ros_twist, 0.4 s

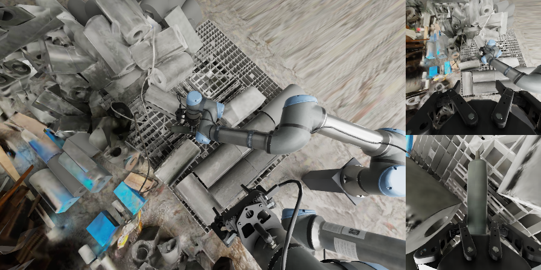R 729 193 26, -20 24 -95, 71 -63 -31, 51. L 375 303 676, 50 0 -87, -1 -100 -1, 88. Camera 458 331 1204, 17 -14 -97, -61 -79 1

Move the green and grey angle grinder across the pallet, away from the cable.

right_twist: {linear: {x: -0.008, y: -0.010, z: 0.087}, angular: {x: 0.00, y: 0.00, z: 0.00}}
right_gripper: {position: 0.011}
left_twist: {linear: {x: 0.000, y: 0.000, z: 0.000}, angular: {x: 0.00, y: 0.00, z: 0.00}}
left_gripper: {position: 0.088}
